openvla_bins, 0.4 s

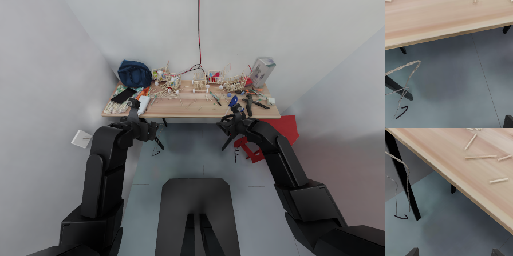R 139 -32 510, -61 -28 74, 70 -63 34, 46. L -185 -16 452, 16 -26 95, 97 20 -11, 79. Base. Camera 608, 0 -49 -87

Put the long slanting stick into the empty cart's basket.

128 128 128 128 128 128 117 128 128 128 128 128 128 204 143 122 128
